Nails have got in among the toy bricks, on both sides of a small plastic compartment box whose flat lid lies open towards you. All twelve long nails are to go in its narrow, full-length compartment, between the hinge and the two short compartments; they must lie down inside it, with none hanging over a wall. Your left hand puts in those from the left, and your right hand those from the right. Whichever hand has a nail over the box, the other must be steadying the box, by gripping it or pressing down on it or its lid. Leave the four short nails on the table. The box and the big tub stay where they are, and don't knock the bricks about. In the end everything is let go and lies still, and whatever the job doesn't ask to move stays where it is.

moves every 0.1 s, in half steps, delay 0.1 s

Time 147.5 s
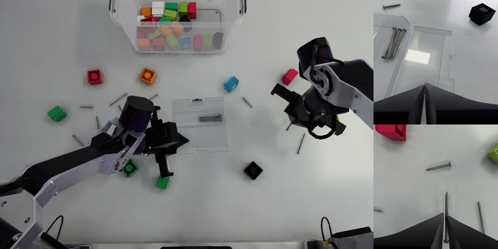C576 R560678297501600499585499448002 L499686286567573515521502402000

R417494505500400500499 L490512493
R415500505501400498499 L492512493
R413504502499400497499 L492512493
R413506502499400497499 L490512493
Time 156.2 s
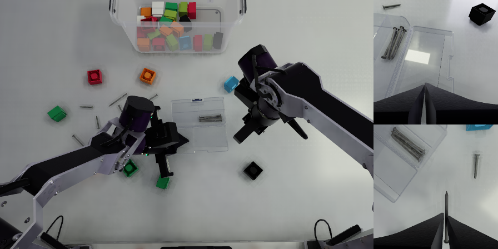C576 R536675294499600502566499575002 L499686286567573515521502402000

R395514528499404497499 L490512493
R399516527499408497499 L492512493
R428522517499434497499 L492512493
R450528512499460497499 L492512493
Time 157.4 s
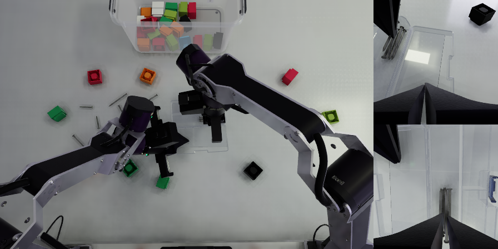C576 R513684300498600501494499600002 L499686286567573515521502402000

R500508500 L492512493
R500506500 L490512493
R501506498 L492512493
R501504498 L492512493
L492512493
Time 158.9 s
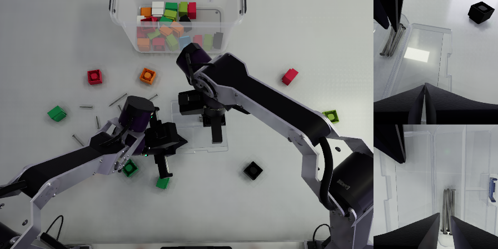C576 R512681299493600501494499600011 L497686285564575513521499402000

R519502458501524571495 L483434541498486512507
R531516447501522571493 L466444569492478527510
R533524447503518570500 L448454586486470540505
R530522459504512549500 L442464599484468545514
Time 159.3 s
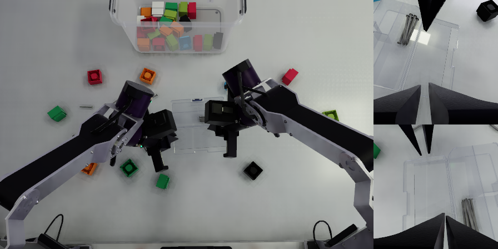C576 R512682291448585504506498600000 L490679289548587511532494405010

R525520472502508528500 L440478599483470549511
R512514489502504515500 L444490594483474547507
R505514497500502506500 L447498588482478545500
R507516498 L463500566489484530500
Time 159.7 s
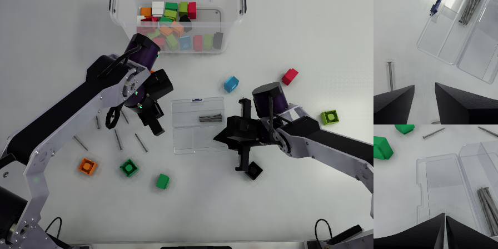C576 R515686287433574508510497599000 L477676305512599504550497414023

R506518495 L478502550494490519500
R506514495 L492498527498496508500
R508514494 L500496519
R509514492 L503494511
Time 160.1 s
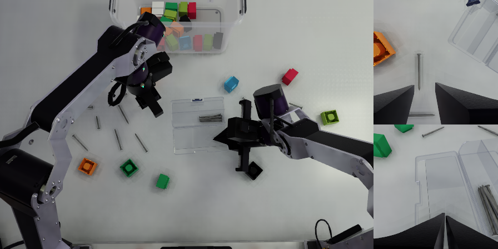C576 R515687287432573509510497599000 L473678312499600498555499416023

R508514494 L503492509
R508514494 L504492508
R508514494495502496500 L502490507
R508514494495502496500 L502492507
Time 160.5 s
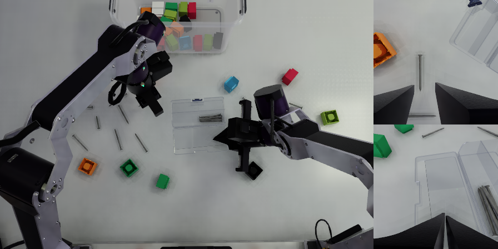C576 R514687287431572509510496599000 L473678312499600498555499417023

R508512494495502496500 L503494505
R509512492495502496500 L501496503
R508512494
R508514494
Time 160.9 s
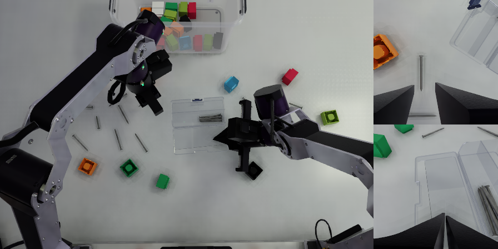C576 R514687287431572509510496599000 L473677313500600499555499417023

R509514492
R508514494
R508514494
R508512494 L501526509
R508512494 L503552516500498500500
R509514492 L501562511
R509514492495502496500 L498556499
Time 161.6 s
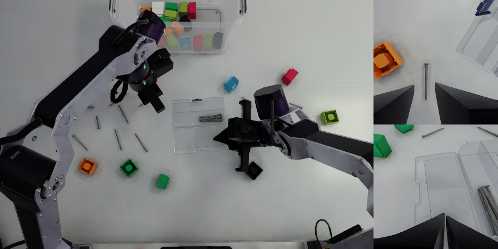C576 R514687287431572509510496599000 L474681315501600501556501417023

R508514494 L497538497
R509514492495502496500 L499524496
R509512492495502496500 L499516497
R509514492495502496500 L499514497
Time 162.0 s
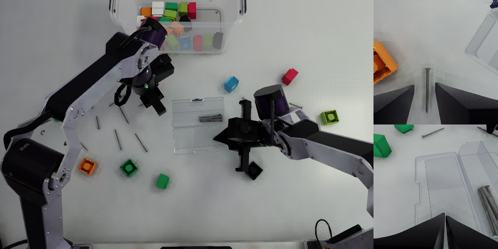C576 R514687287431572510510496599000 L474687316500600500556500417023

R509514492495502496500 L499512497
R509514492495502496500 L499508496
R509512492495502494500 L499506496
R509514492495502494500 L499506497
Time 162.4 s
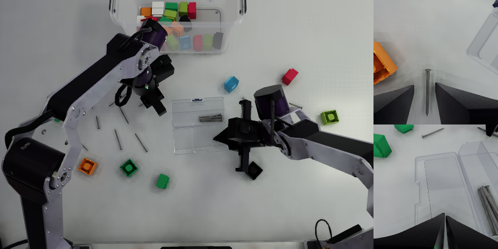C576 R514687287431572510510496599000 L474688316501600500556500417023

R510514495495502496500 L499506497
R510514495495502496500 L499506496
R510512495495502496500 L499506496
R509514492495502496500 L499506497
R509514492495502496500 L499502497
R509514492495502494500 L499498497
R509512492495502494500 L499500497500500500477
R511512493495502496500 L499502497500500500477
R510514495495502496500 L499502497499500502489
R510514495495502494500
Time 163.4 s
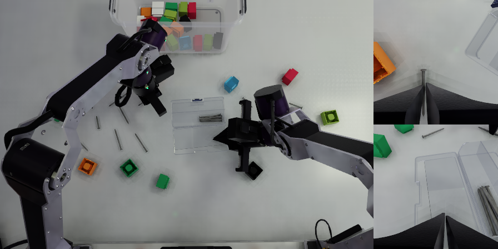C576 R514687287431572510510496599000 L474688315501600500556500417002

R509512492495502494500 L498486499
R509512492495502496500 L498470499
R510514495495502494500 L498450499
R510514495495502494500 L502436507
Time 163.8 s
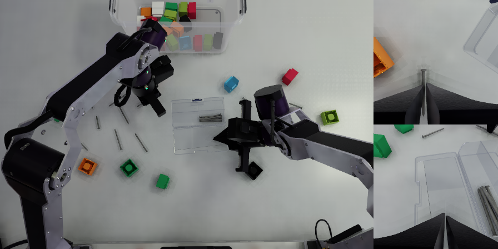C576 R514687287431572510510496599000 L473686314500600498556498417002

R511514493495502496500 L503450509
R511514493495502496500 L503470509
R509514492495502496500 L501486504
R509514492495502496500 L500490500
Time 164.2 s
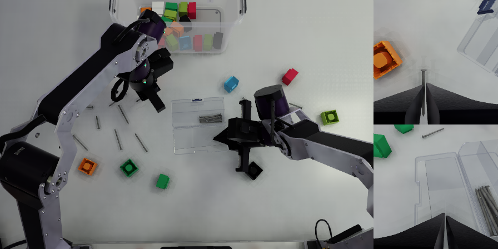C576 R514687287431572510510496599000 L474680315500600499556499417002

R509512492495502494500 L499490502
R509512492495502494500 L499490502
R511514493495502494500 L499492502
R510514495495502494500 L500494500
R510514495495502494500
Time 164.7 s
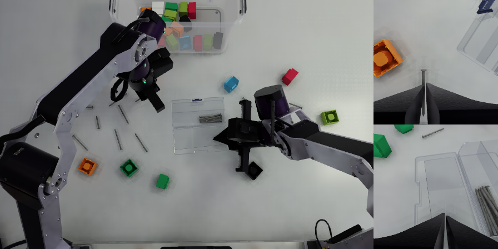C576 R514687287431572510510496599000 L473680315500600499556500417002

R511514493495502494500
R510514495495502494500
R510514495495502496500
R511514493493502496500 L518492489500510500499
R509514492494502494500 L538482480498520499499
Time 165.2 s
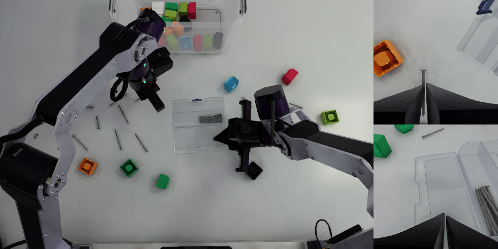C576 R514687287431572510510496599000 L474679315500600500556500417002

R509512492495502494500 L573482462501540498499
R511514493495502496500 L601486452501554498499
R510514495495502494500 L610494442501558498499
R511514493495502494500 L610500444501556498499
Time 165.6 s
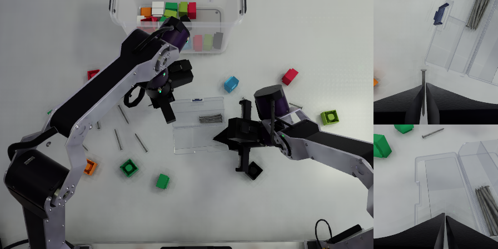C576 R514687287431572510510496599000 L486676308500600500533500405002

R509512492495502496500 L581508456500540500499
R511514493495502496500 L553514470498526499499
R511514493495502494500 L526510485498514499499
R509514492495502494500 L509506497
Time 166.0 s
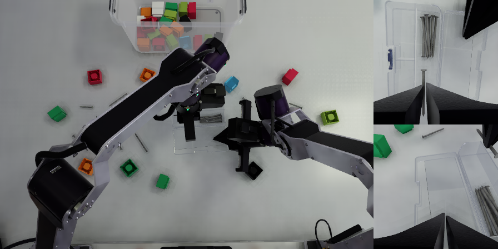C576 R514687287431572510510496599000 L499677300500600500509500400002

R509514492495502496500 L504502499
R510514495495502494500
R510514495495502494500
R509514492495502496500
R511512493495502496500
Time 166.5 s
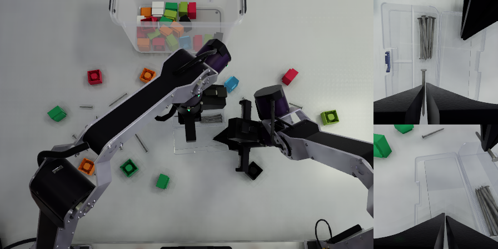C576 R514687287431572510510496599000 L500677300500600499507499400002

R509512492495502494500
R509514492494502494500 L503520505
R511514493495502494500 L503540509
R510514495495502494500 L501550504
R510514495495502494500 L497552497
R511514493495502496500 L497532497
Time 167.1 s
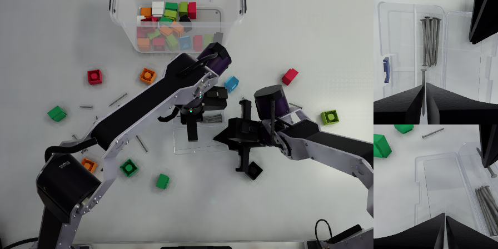C576 R514687287431572510510496599000 L501683301501600500507500400002

R511514493493502496500 L496514499
R509512492494502494500 L498504499
R509514492495502494500
R511514493495502494500
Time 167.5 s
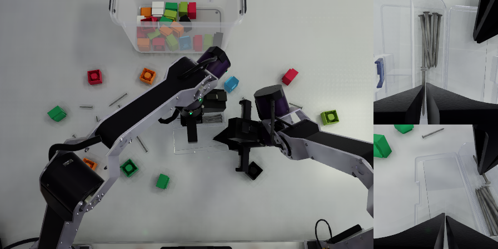C576 R514687287431572510510496599000 L501686301500600500507500400002

R510512495495502496500
R508512494495502496500
R509512492495502496500
R509512492495502496500
R509512492495502496500 L498502499499500502514
R509512492495502494500 L498500499499500502509
R509512492495502494500 L498474499500500500505
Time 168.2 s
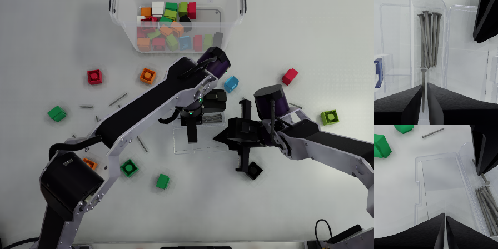C576 R514687287431572510510496599000 L501686301500600499507499400008

R509514492495502496500 L499446504
R509512492495500496500 L492440500503482499510
R509512492495500496500 L487446496504462499510
R509512492493502496500 L465462483502430501506
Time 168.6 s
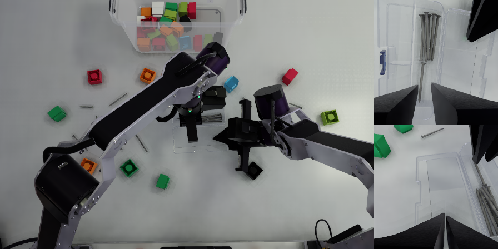C576 R514687287431572510510496599000 L500680301500600499516499401017

R509512492493502496500 L452474473500408500500
R509512492495502496500 L444482470501400498500
R509512492495502496500 L444486472503400499500
R509512492495502496500 L442488470503400499500
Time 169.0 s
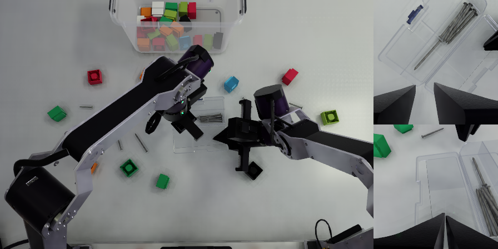C576 R514687287431572510510496599000 L491678297500600499573499432020

R509512492495502496500 L445488468503400499500
R509512492495502496500 L445488468501400498500
R509512492495502496500 L444488470501400498500
R509512492495502496500 L448490473503406499500
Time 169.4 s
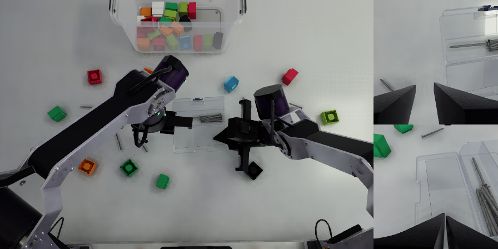C576 R514687287431572510510496599000 L480677291500600499600500500020

R509512492495502496500 L449492474503410499500
R509512492495502496500 L464498480503436499500
R509512492495502496500 L477502487500462500500
R509512492495502496500 L491500495500482500500
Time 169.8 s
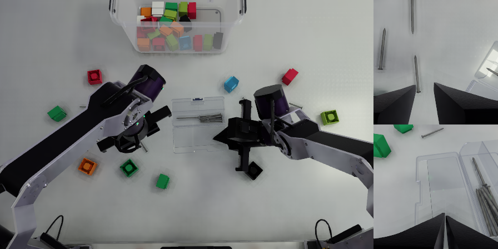C576 R514687287431572510510496599000 L471678287500600499586500552020

R509512492495502496500 L496496499
R509512492495502496500 L501494503
R509512492495502496500 L501494503
R509512492495502496500 L501494503
R509512492495502496500 L502494501
R509512492495502496500 L502494501
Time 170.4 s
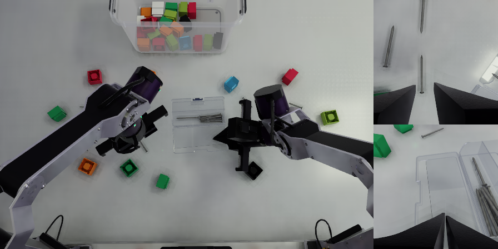C576 R514687287431572510510496599000 L470678287500600499583501556020

R509512492495502496500 L502496501
R509512492495502496500
R509512492495502496500
R509512492495502496500 L493522502
R509512492495502496500 L486544504501502498500
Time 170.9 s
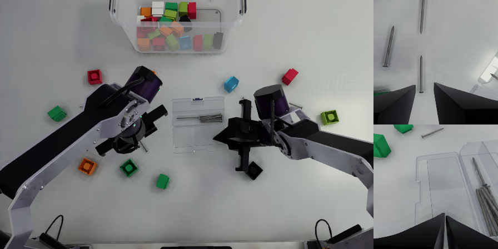C576 R514687287431572510510496599000 L470678287501600500583499556020

R509512492495502496500 L485554502
R509512492495502496500 L487552496
R509512492495502496500 L495536496
R509512492495502496500 L497524495
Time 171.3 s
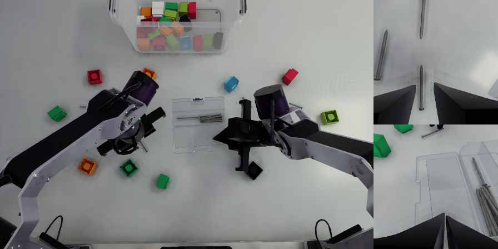C576 R514687287431572510510496599000 L468686288501600501583498556020

R509512492495502496500 L499514496
R509512492495502496500 L499510497
R509512492495502496500 L499506497500500500480
R509512492495502496500 L499504497500500500480
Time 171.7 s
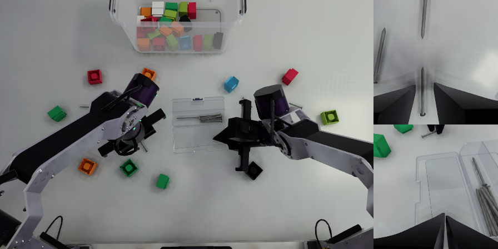C576 R514687287431572510510496599000 L468688288501600500583499556014

R509512492495500496500 L501486498500502500492
R509512492495502496500 L499470496
R509512492495502496500 L501452498
R509512492495502496500 L503442505
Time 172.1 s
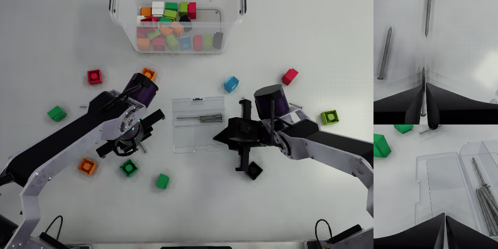C576 R514687287431572510510496599000 L467685287500600499583500556002

R509512492495502496500 L503460505
R509512492495502496500 L503482505
R509512492495502496500
R509512492495502496500
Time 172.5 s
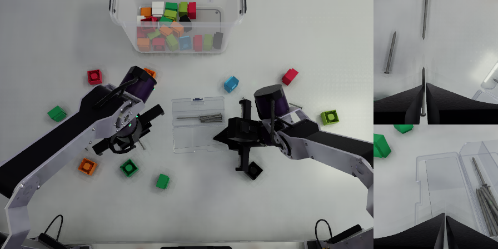C576 R514687287431572510510496599000 L468679288501600501583499556002

R509512492495502496500
R509512492495502496500
R509512492495502496500
R509512492495502496500
R509512492495502496500 L510490503499518502499
R509512492495502496500 L520482508499538502499
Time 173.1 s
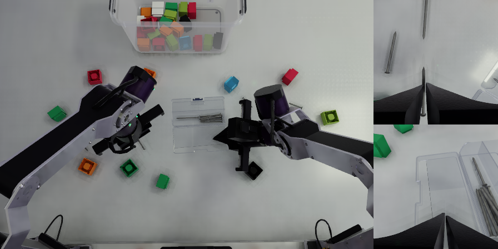C576 R514687287431572510510496599000 L468679287501600500584499554002

R509512492495502496500 L540484519500570500499
R509512492495502496500 L554490523500592500499
R509512492495502496500 L560498523500600500499
R509512492495502496500 L560502523500600500499
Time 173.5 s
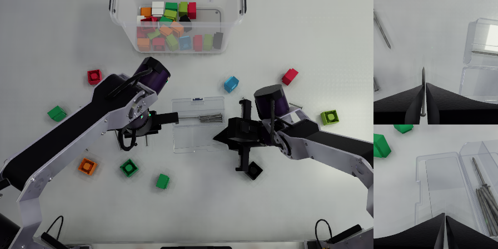C576 R514687287431572510510496599000 L475676291501600500600499503002

R509512492495502496500 L560504523499600502499
R509512492495502496500 L560506523499600502499
R509512492495502496500 L562506523497600501499
R509512492495502496500 L560506523497600501499
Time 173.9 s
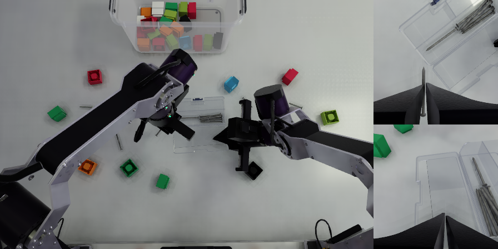C576 R514687287431572510510496599000 L487675295500600500575500434002

R509512492495502496500 L558508522500594500499
R509512492495502496500 L556510522500588500499
R509512492495502496500 L541516515500562500499
R509512492495502496500 L529522509500538500499
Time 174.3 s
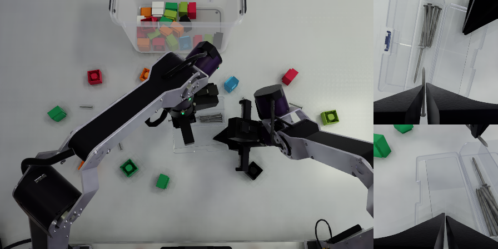C576 R514687287431572510510496599000 L497676299500600500519500402002

R509512492495502496500 L513536504499518502499
R509512492495502496500 L508548502
R509512492495502496500 L503546499
R509512492495502496500 L497540495
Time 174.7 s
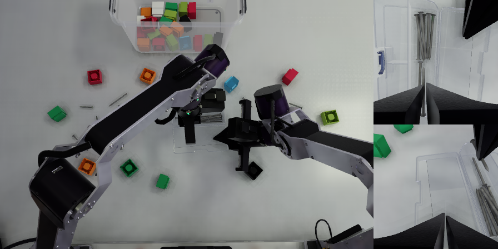C576 R514687287431572510510496599000 L500682300500600500507500400002

R509512492495502496500 L499524497
R509512492495502496500 L501510498
R509512492495502496500
R509512492495502496500
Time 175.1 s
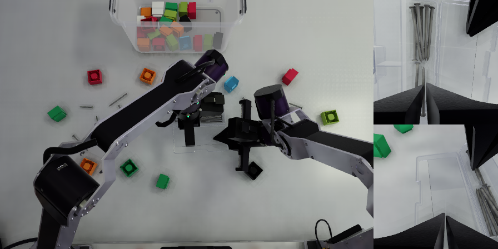C576 R514687287431572510510496599000 L499685299500600499507499400002

R509512492495502496500
R509512492495502496500
R509512492495502496500
R509512492495500496500
R509512492495502496500
R509512492495502496500 L500500500499498497514
